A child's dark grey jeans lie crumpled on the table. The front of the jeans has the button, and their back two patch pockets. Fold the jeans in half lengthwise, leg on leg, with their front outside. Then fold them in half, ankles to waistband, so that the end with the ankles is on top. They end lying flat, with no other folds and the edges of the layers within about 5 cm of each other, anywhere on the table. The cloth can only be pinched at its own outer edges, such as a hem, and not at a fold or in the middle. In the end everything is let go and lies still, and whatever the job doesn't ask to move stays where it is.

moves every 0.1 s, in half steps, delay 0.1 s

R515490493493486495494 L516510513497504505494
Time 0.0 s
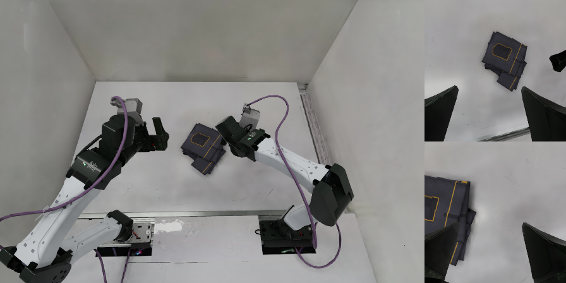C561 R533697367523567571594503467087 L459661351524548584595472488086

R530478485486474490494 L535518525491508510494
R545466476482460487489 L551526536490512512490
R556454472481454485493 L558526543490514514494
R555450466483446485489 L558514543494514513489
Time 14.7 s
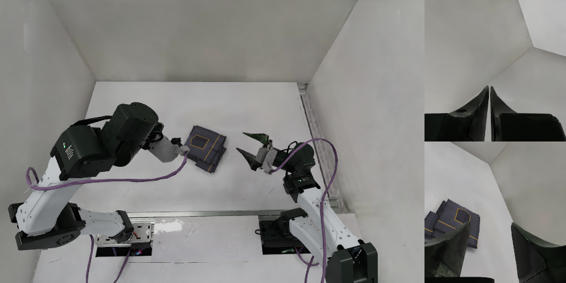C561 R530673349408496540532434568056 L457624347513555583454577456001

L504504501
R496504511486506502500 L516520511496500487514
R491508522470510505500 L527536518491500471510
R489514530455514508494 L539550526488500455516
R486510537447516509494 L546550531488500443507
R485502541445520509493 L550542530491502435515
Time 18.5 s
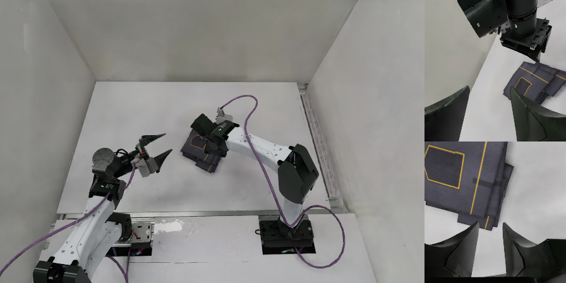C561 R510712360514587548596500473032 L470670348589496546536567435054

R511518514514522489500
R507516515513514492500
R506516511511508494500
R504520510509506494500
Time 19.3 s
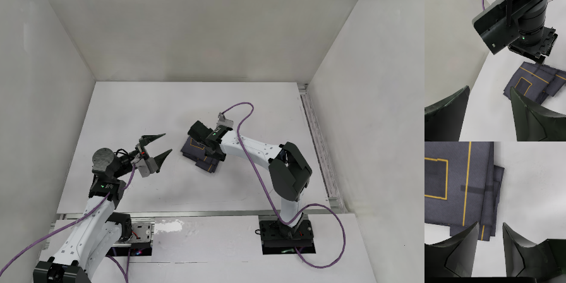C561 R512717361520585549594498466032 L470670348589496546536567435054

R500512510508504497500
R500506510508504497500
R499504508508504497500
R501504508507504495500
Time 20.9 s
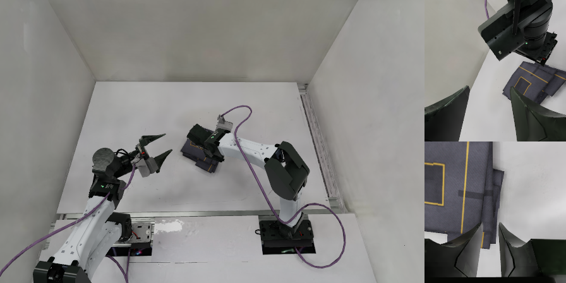C561 R512722362523583551593496464020 L470670348589497546536567435054

R498528500
R496520503
R496518503
R496518503
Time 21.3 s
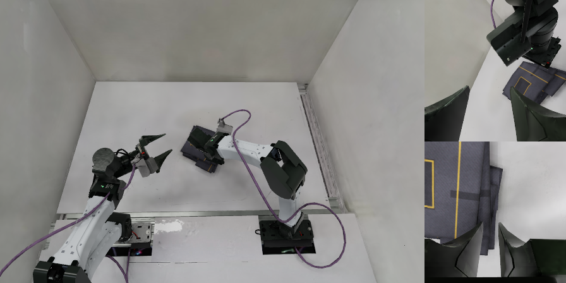C561 R512726362523583551593497463020 L470670348589497546536567435054

R494514503500500502506
R490508504500500500506
R490502504500500500505
R492500503
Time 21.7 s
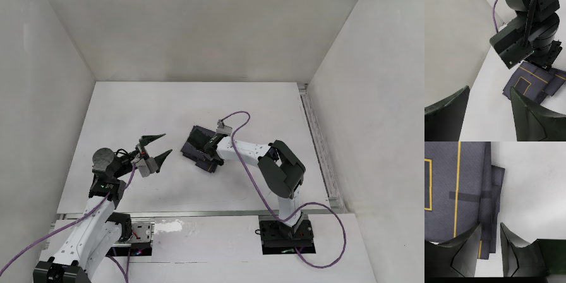C561 R512729362524583551593496463025 L470670348589497546536567435054

R493492505
R493488505
R491488508
R491488508
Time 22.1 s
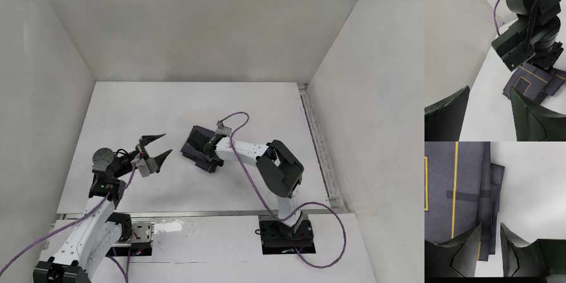C561 R512729362524583551593495463025 L470670348589497546536567435054

R493488505
R493490505
R498494502
R500496500
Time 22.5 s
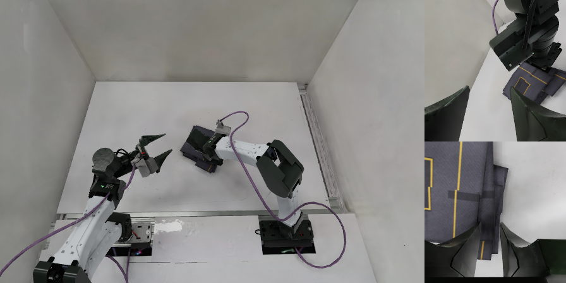C561 R511728363523583551593497463025 L470670348589497546536567435054

hold
hold
hold
R500498500500500500474
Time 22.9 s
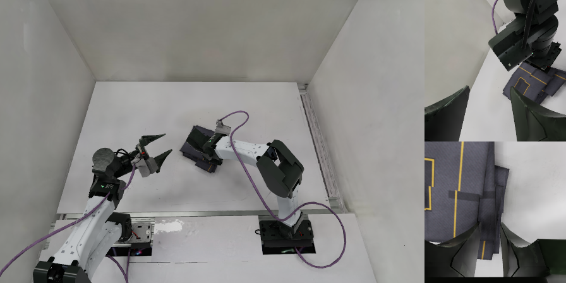C561 R511728363523583551593497463021 L470670348589497546536567435054

R500498500500500500474
R500498500500500502484
R500498500500500502489
R500498500500500502489
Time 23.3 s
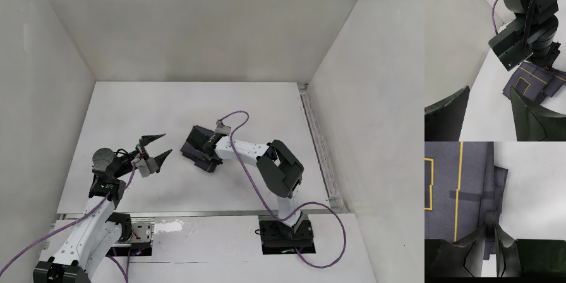C561 R511728362523583551593497463011 L470670348589497546536567435054

R500500500500500500489
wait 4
R500488500
R500476500
R500464500
R498454500
R500450500
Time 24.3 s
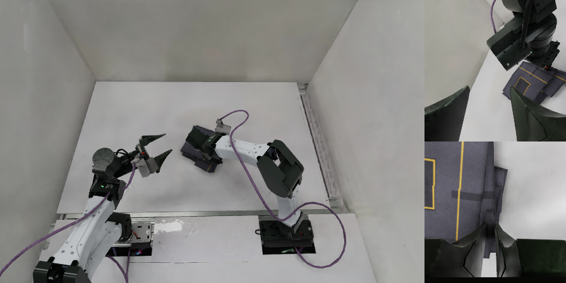C561 R511726363524583551593496463011 L470670348589497546536567435054

R500444500
R500454500
R500464500
R502476498
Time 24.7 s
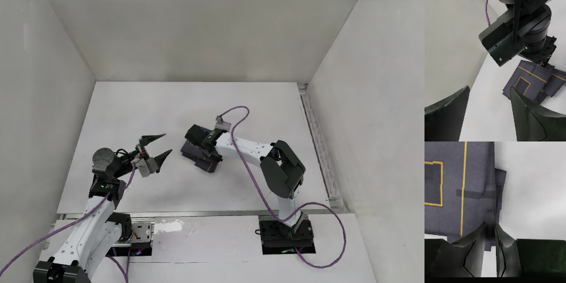C561 R511721363524583551593496463011 L470670348589497546536567435054

R502482498
R500482500
R498484500
R496486503
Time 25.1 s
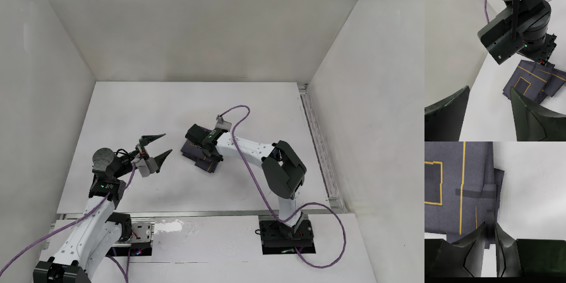C561 R511720362524583551593496463011 L470670348589497546536567435054

R496492503
hold
hold
hold
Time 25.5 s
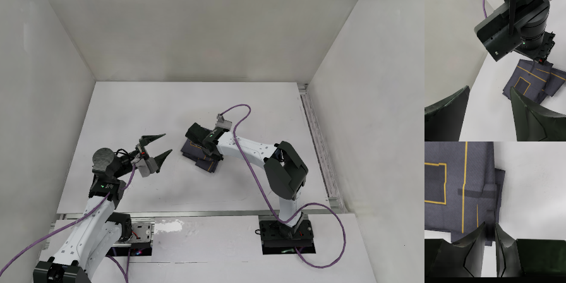C561 R511719363523583552593497463011 L470670348589497546536567435054

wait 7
R500480500
R500456502
R502434502
R506422499
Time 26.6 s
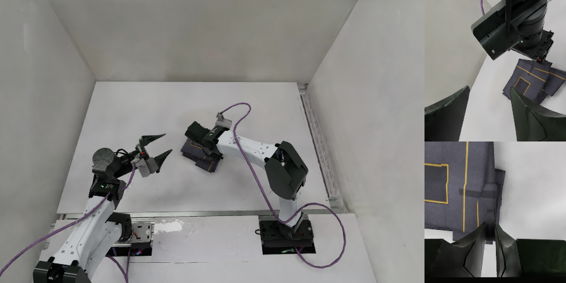C561 R509713364522582552593498463011 L470670348589497546536567435054

R515420493
R520420488
R526420485
R528422485495498495490
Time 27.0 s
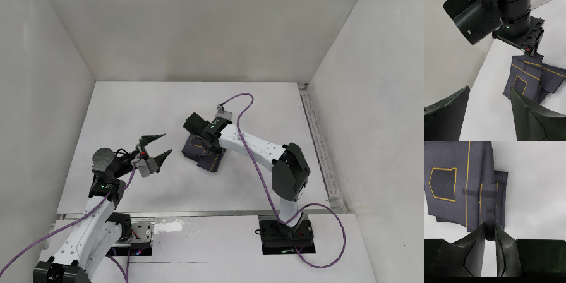C561 R509702364521582553593500463011 L470670348589497546536567435054

R534426482496490490490
R535426478496480488490
R537432478495466483490
R537436480496456476490
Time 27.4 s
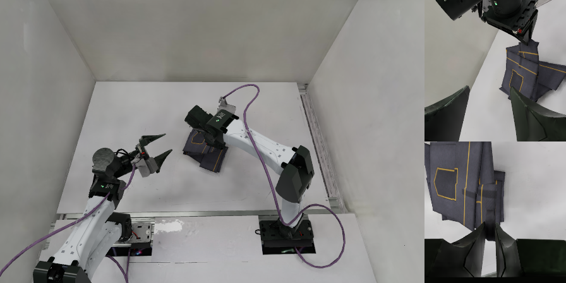C561 R513692362520582554595497468011 L470670348589497546536567435054

R532442483498448474490
R528450485499444472490
R529454489501444469490
R525456492501442469490
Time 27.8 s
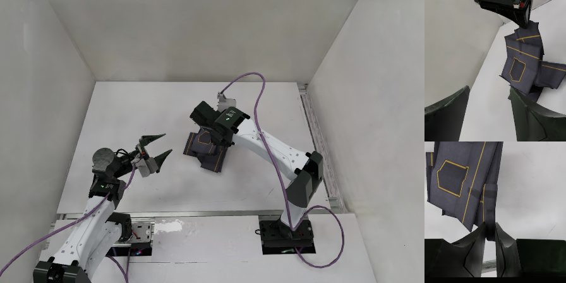C561 R517683359516580558599488489011 L470670348589497546536567435054

R523458492503442469490
R523460494505442467490
R522462496505444469490
R522462498507444468490
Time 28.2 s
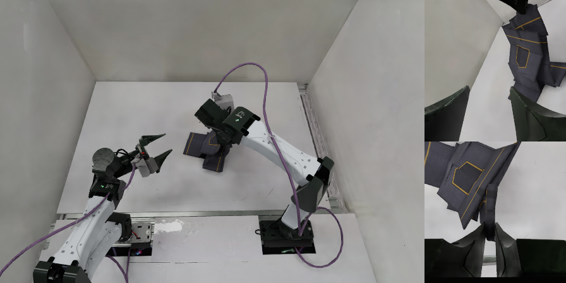C561 R520676357510577562596476514011 L470670348589497546536567435054

R520464501508444466490
R519466503508444466490
R517468503510444466490
R515468506510446464490
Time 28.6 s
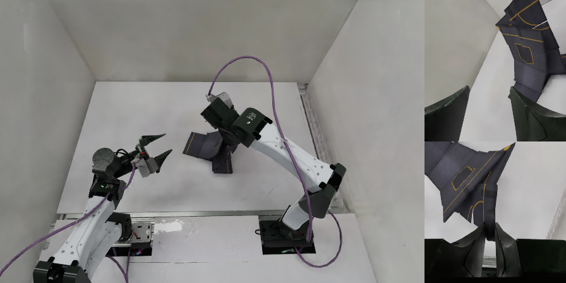C561 R525669356504574567584461537011 L470670348589497546536567435054

R515468506512446463490
R511464506514448465490
R512462508516448465490
R512460508516450465490
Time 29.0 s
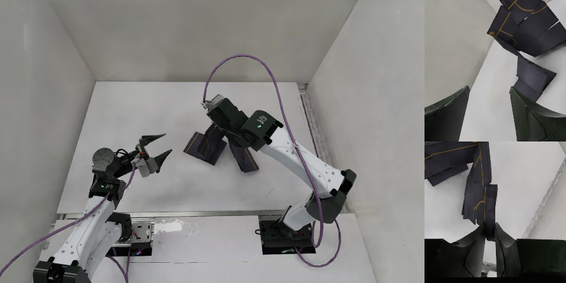C561 R529663355499570571566447553011 L470670348589497546536567435054

R510460511518450464490
R508462511518450462490
R508462511518450462490
R506460511520452462490
